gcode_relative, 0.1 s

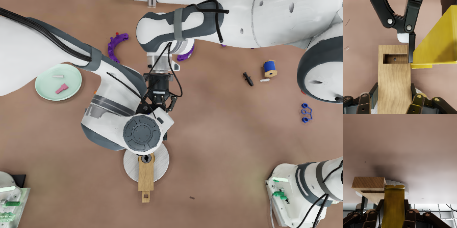R 238 -19 79, -80 -1 -60, 2 -100 -1, 36. L 179 25 44, 24 0 -97, 0 -100 0, 53. Camera -3 7 706, 38 -11 -92, -4 -99 10

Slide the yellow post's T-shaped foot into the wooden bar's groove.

T1 G91 G1 X0.0 Y0.0 Z0.0 A0.0 B0.0 C0.0 S0.0
T2 G91 G1 X0.0 Y0.0 Z0.0 A-0.1 B0.0 C0.1 S13.1
